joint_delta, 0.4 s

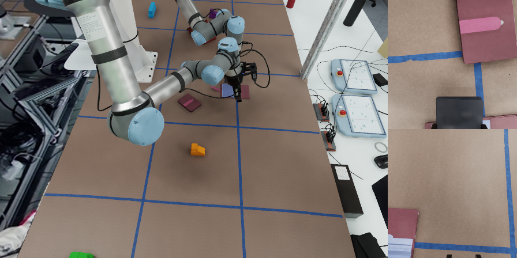R joints 46 -66 95 -74 106 56, 589 -303 103, 29 1 -96, 2 -100 0, 31. L joints -33 -164 -44 -106 -111 -152, 559 -103 52, 4 -4 -100, 99 -12 5, 53. Camera 407 -1153 1001, -2 59 -81, 100 6 1

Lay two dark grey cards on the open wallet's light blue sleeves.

R500500500500500500501 L516415610463511427460
